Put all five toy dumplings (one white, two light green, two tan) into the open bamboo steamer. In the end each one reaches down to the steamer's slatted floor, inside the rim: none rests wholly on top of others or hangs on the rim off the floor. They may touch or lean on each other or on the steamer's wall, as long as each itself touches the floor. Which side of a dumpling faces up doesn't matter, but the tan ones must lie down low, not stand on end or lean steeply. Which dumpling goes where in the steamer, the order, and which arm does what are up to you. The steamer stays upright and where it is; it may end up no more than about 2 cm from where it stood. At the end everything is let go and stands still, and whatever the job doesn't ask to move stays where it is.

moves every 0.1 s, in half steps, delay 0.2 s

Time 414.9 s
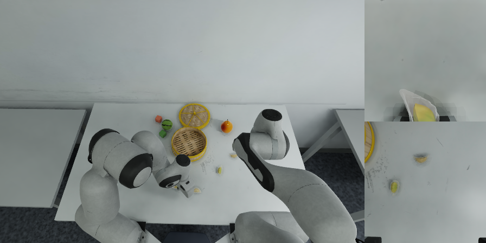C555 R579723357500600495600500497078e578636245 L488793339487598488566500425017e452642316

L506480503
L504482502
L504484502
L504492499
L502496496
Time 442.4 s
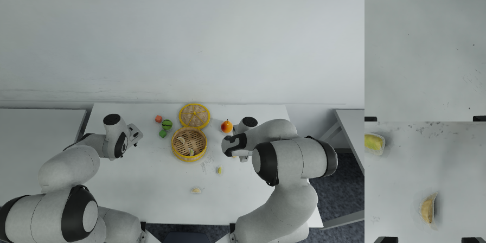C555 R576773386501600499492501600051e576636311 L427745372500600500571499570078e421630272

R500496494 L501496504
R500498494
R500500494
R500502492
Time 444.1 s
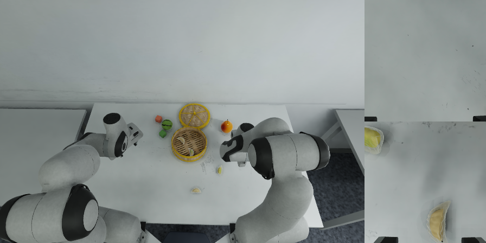C555 R574782383500600499492501600051e575640317 L427744372501600500571499571078e421630272

R497544524
R496542525
R496544525
R497542524
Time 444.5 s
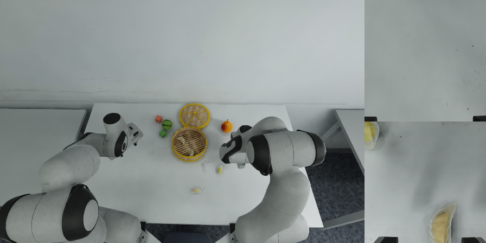C555 R574786383501600499492501600051e575642321 L427744372501600500571499571078e421630272

R497542524
R497540524
R497536524
R496532522
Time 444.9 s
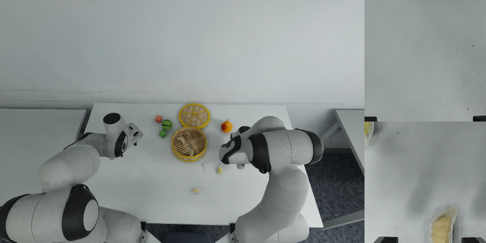C555 R574788383501600499492501600051e575643323 L427744372501600500571499571078e421630272

R496528522
R498526521
R498526521
R498526521
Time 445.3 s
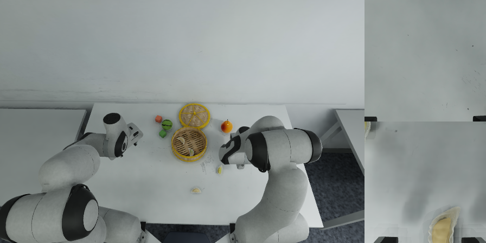C555 R574789383501600499492501600051e575644324 L427744372501600500571499571078e421630272

R498526518
R498522513
R500516506
R500506503
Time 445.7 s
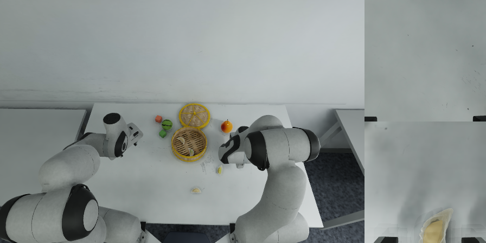C555 R574791385500600500492500600051e574646326 L427744372501600500571499571078e421630272

hold
R500492497
R500490497
R500490497
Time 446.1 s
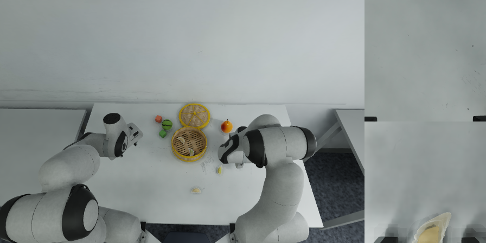C555 R574794386501600499492501600051e574648329 L427744372501600500571499571078e421630272

R500490497
R500490497
R500490497
R499492496
R500494494
R500496492
R500498492
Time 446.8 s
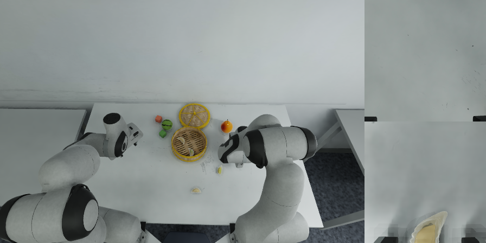C555 R574793387501600500492500600051e574647328 L427744372501600500571499571078e421630272

R500498492
R500498492
R500498494
hold
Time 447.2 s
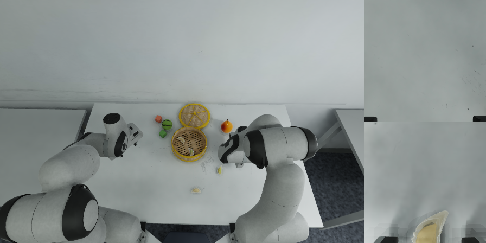C555 R574793386500600500492500600051e574647328 L427744372501600500571499571078e421630272

hold
R500500500499500501487
R500500500499500501487
R500500500500500500482
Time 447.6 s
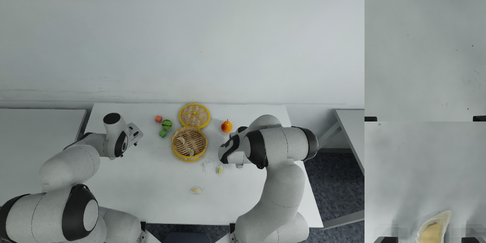C555 R574792385500600500492501600046e574647328 L427744372501600500571499571078e421630272

R500502503500500500492
R500500503500500500479
R499500501500500500492
R499500501500500500494
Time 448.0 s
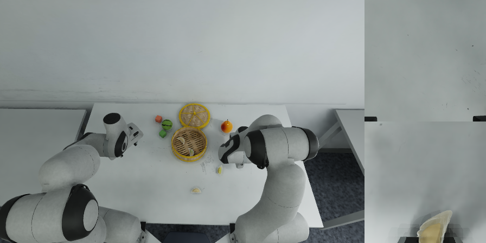C555 R574792385500600499492501600017e575647327 L427744372501600500571499571078e421630272

R499502501500500500495
R499492501500500500495
R500482503500500500505
R500482503
R499484501
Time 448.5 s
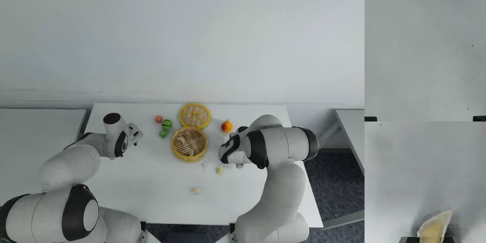C555 R574792385500600499492501600015e575646327 L427744372501600500571499571078e421630272

R500490500
R500496497
R502500496
R502502496
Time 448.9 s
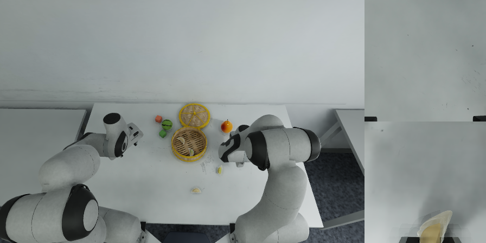C555 R574790386500600499492501600015e575645326 L427744372501600500571499571078e421630272

R502502496
hold
hold
hold
hold
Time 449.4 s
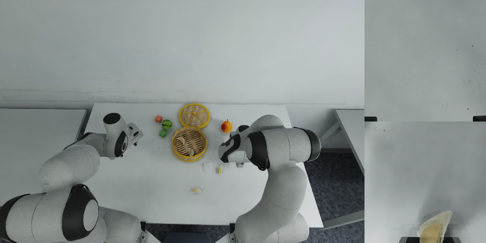C555 R574790385500600499492501600015e575645325 L427744372501600500571499571078e421630272

R488472505
R473442509
R451408515500486500500
R434380519500474500500
R421392526501468499500
R416414533501466499500
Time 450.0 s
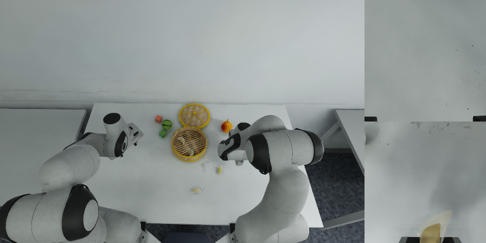C555 R571784387499600499489501599015e574642321 L427744372501600500571499571078e421630272

R420442537500468497500
R421474547499468496500
R419494557499468496500
R416506562499468496500
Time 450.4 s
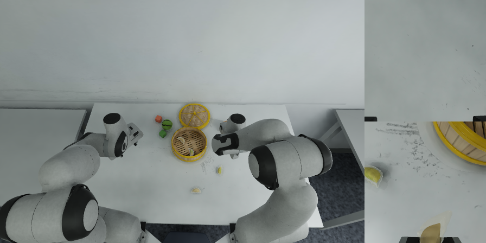C555 R558769390498600500474500596015e573636310 L427744372501600500571499571078e421630272

R439516552499476496500
R436524555497478497500
R432528559496476496500
R422526566496472496500
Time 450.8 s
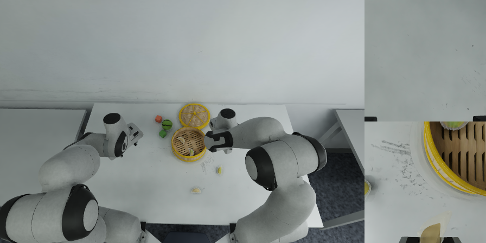C555 R547766395499600501461499592015e570637312 L427744372501600500571499571078e421630272

R410524571499468496500
R404524573499466496500
R410524568499468496500
R413526568499468496500
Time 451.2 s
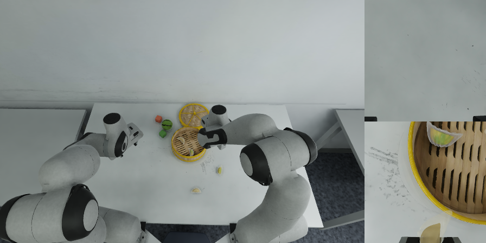C555 R537766400499600500449499586015e567640317 L427744372501600500571499571078e421630272

R412526569499464496500
R429526562499470496500
R426534562499468496500
R426542562499464496500
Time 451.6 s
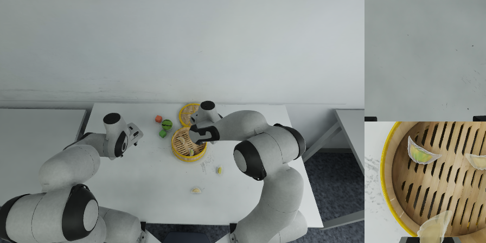C555 R524766407499600500436499577015e564644322 L427744372501600500571499571078e421630272

R444540551499472496500
R450554546499470496500
R460564542500468497500
R467560535500472497500
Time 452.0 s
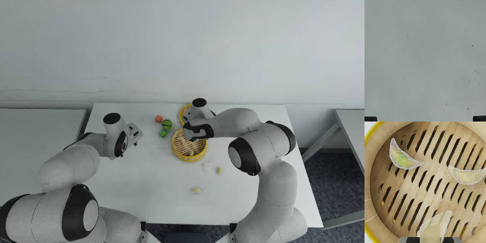C555 R515769412499600500424499565015e561650328 L427744372501600500571499571078e421630272

R474560531500472497500
R480558529500472497500
R483554526501472499500
R485544525503478500500
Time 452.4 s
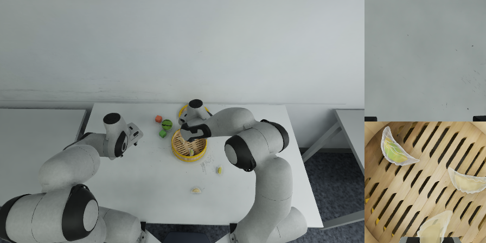C555 R513774414500600499417501555015e559653332 L427744372501600500571499571078e421630272

R487540525503484500500
R487538525503488500500
R490538525503490500500
R490538525504492502500
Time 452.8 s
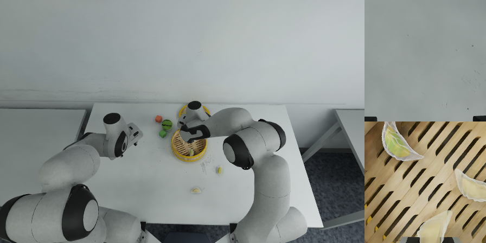C555 R512778414501600498412501547015e559656335 L427744372501600500571499571078e421630272

R490540525504494502500
R489540524504496502500
R489534524
R489530524
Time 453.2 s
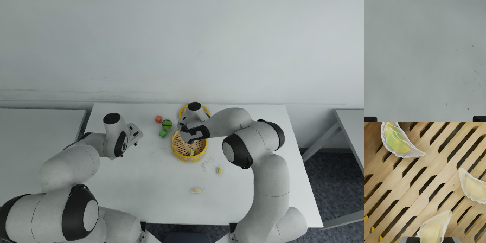C555 R512780414501600498410501544015e559657336 L427744372501600500571499571078e421630272

R489526524503496500523
R490524522503496500523
R490522522503496500515
R492522521
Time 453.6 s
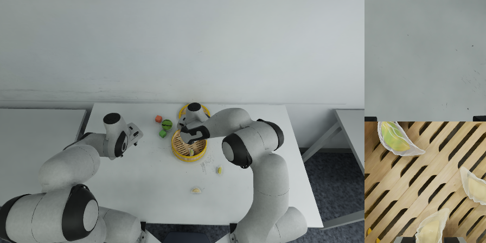C555 R512782414501600498410501544030e558658337 L427744372501600500571499571078e421630272

R494518514
R497510508
R497502503
R499496499
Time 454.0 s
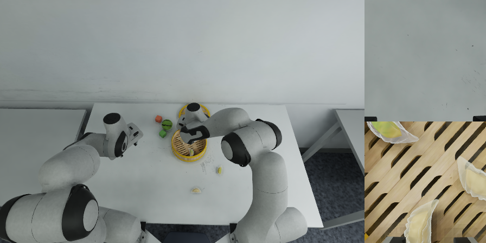C555 R511785417500600499409501542038e558661339 L427744372501600500571499571078e421630272

R500492497
R502494496
R502494496
R502494496
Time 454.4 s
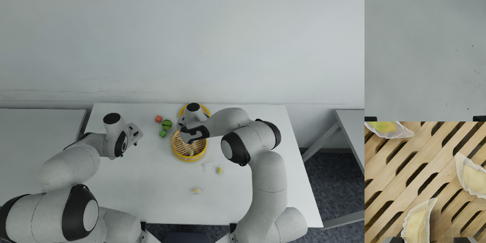C555 R510785418500600499409500542038e558662340 L427744372501600500571499571078e421630272

R502494496
R502494496
R502494496
R503494494
R503494494
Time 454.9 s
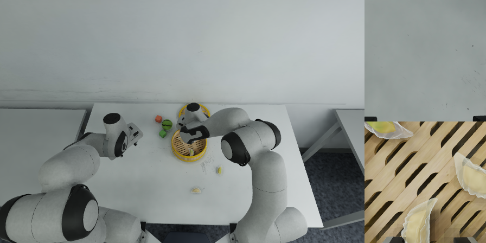C555 R510785418500600499409500542038e558662340 L427744372501600500571499571078e421630272

R503496494
R503498494
R503500492
R503500492
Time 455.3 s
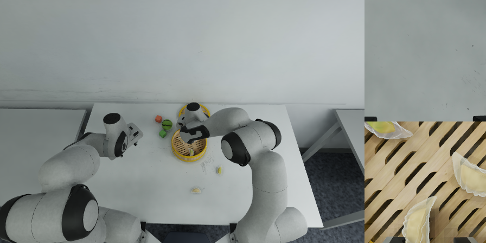C555 R510785418500600500409500542038e558662339 L427744372501600500571499571078e421630272

R503500494
R502500496
hold
hold
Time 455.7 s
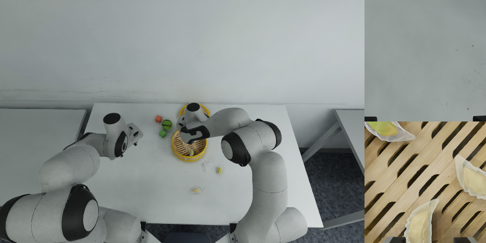C555 R510785417500600499409501542038e559661339 L427744372501600500571499571078e421630272

R501466499
R503432497
R524410470499498501514
R547400439496494501514
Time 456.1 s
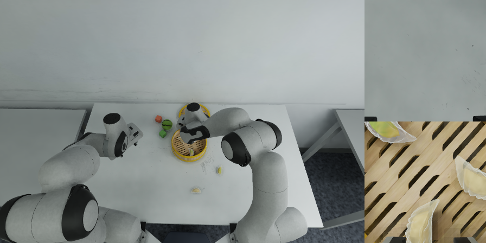C555 R511782417501600500409501542038e560659337 L427744372501600500571499571078e421630272

R565430417493492504509
R571462406491492505500
R571488406491492505500
R549502429494492508500
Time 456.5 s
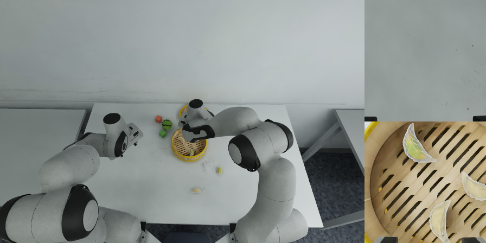C555 R516771411502600499409502541051e563651330 L427744372501600500571499571078e421630272

R543506434495492510500
R541506435497492511500
R547504430497492511500
R539500445498494510500
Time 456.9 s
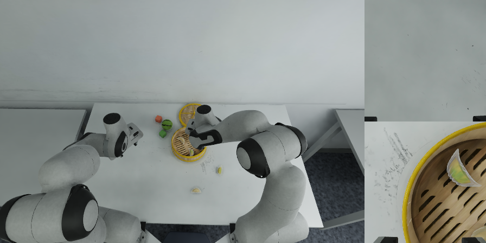C555 R525771399503600496408505538051e567644323 L427744372501600500571499571078e421630272

R542496443498494510500
R544496441498494510500
R547496436497492511500
R553498430495492510500
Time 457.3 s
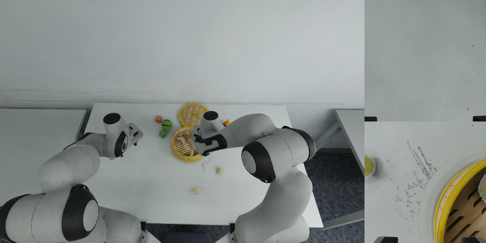C555 R533772389502600494407504536051e570640318 L427744372501600500571499571078e421630272

R556498431497490508500
R544496444500492508500
R538494452500492508500
R530494459500492508500
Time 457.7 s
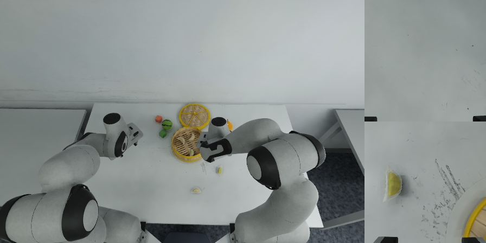C555 R541773378501599490405505532051e572637312 L427744372501600500571499571078e421630272

R526494466500492508500
R517494480501494510500
R513494485501494510500
R510494491501494510500
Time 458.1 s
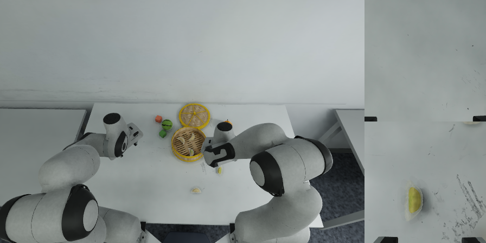C555 R547773371501599488404505529051e572635307 L427744372501600500571499571078e421630272

R510496493501494507500
R510496493501496507500
R507496496501496507500
R507494496500494508500
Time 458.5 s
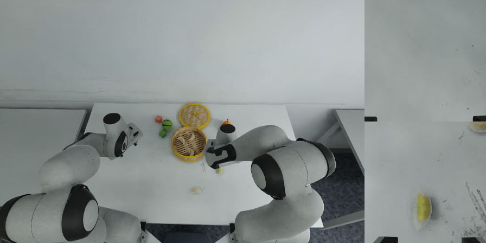C555 R549773368501599486404504527051e573634304 L427744372501600500571499571078e421630272

R507494496500494508500
R507494496500492508500
R504494499500494508500
R500492503500496508500
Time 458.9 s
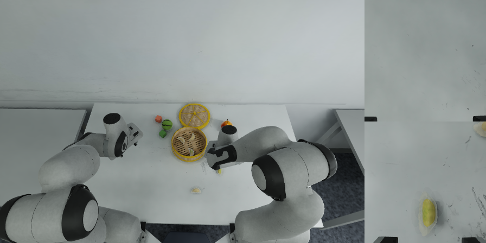C555 R551774366501599485403504525051e573634304 L427744372501600500571499571078e421630272

R497492506501498507500
R495492507501498507500
R495492507501498507500
R497492508501498507500
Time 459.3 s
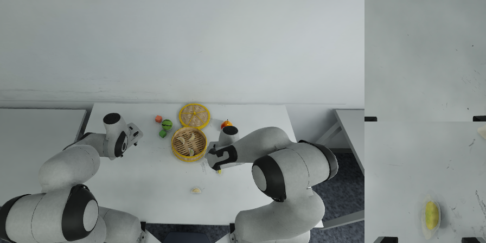C555 R551774365500599485403504523051e573633303 L427744372501600500571499571078e421630272

R498494507501498507500
R498496507
R498498504
hold
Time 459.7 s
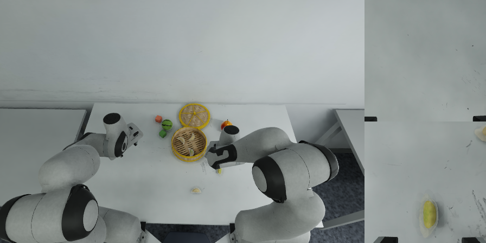C555 R551773365498599485403501523051e573633302 L427744372501600500571499571078e421630272

hold
hold
hold
hold
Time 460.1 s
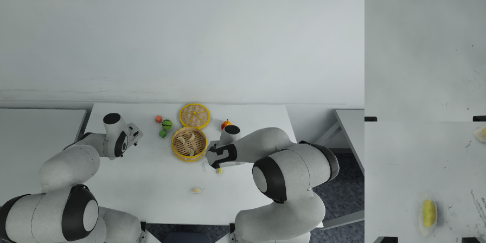C555 R551773365497599485403500522051e573633303 L427744372501600500571499571078e421630272

R497526497
R495552491
R494574487
R494586484
R495580486
R496572490
R495562494
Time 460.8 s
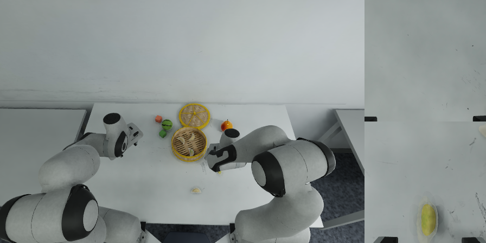C555 R551778364496599486402499522051e574635307 L427744372501600500571499571078e421630272

R494554497499500496500
R492544500
R491540502
R493538504
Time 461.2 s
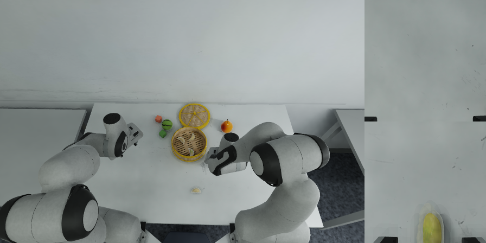C555 R551785362496599485402499521051e574638314 L427744372501600500571499571078e421630272

R493538504
R494538505
R493538507
R493538507
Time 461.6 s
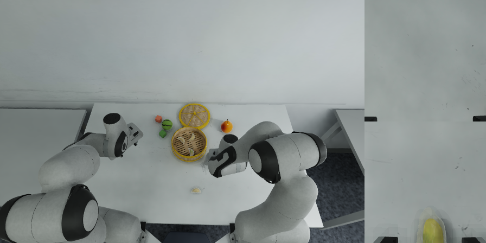C555 R551787361496599485402499521051e574639316 L427744372501600500571499571078e421630272

R491534508
R491530508
R491526508
R494524508
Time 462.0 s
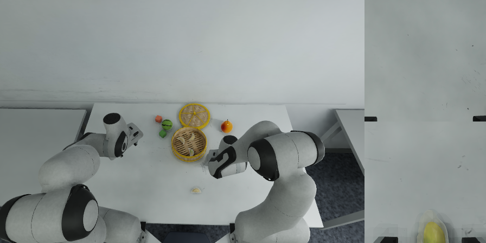C555 R551789361496599485402499521051e574640318 L427744372501600500571499571078e421630272

R494522508
R493520507
R494516505
R497510503
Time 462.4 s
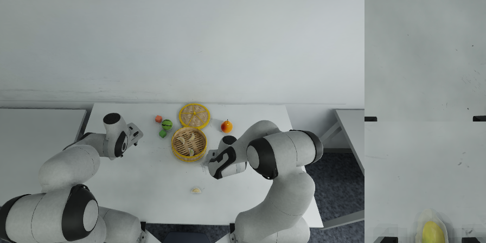C555 R550791361497599485402500521051e574641320 L427744372501600500571499571078e421630272

hold
hold
R501494499
R501492499
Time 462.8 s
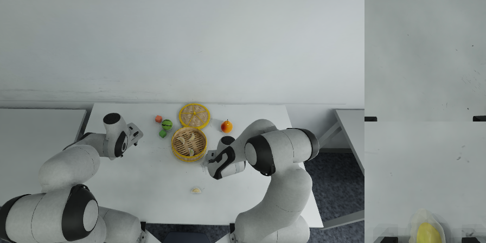C555 R550793362497599485402501522051e573643323 L427744372501600500571499571078e421630272

R501492499
R501494499
R501494499
R501494499
R501494499
R501494499
R501494499
R501494499
R500496497
R500496494
R500498494
R502500493
